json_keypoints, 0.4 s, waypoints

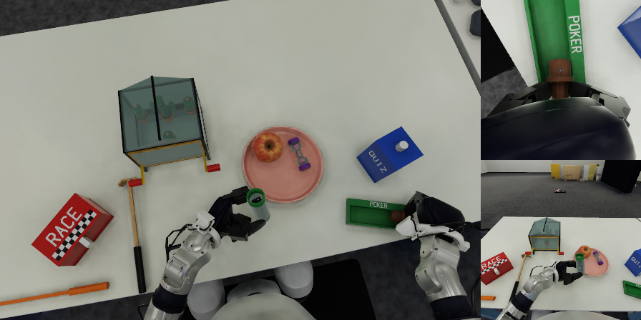R 195 -392 27, 8 15 -99, 91 -42 1, 19, tips -19 72 129, -19 96 123, -47 35 52. L 261 -50 102, -16 -96 24, 92 -23 -31, 32, tips 21 65 132, 18 100 130, 49 36 55. Camera 181 6 755, 30 -5 -95, -18 -98 0
{"right": {"points": [185.0, -410.1, 145.4, 177.3, -384.0, 27.0, 212.2, -400.2, 27.4], "thumb": [-18.8, 71.8, 128.9], "index": [-18.8, 96.0, 123.1], "middle": [-47.4, 34.8, 52.2]}, "left": {"points": [280.3, 64.7, 72.5, 285.1, -56.2, 93.5, 237.2, -44.1, 109.5], "thumb": [20.7, 64.5, 132.0], "index": [17.8, 99.6, 130.3], "middle": [49.1, 36.2, 55.3]}}

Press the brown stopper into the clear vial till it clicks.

{"right": {"points": [197.9, -389.4, 192.6, 199.8, -370.5, 73.7, 218.5, -377.7, 74.6], "index": [-18.8, 96.1, 123.1]}, "left": {"points": [280.3, 64.4, 72.5, 270.2, -52.7, 98.7, 251.8, -48.0, 104.8], "thumb": [20.7, 64.6, 132.0], "index": [17.9, 99.9, 130.4], "middle": [49.1, 36.2, 55.2]}}
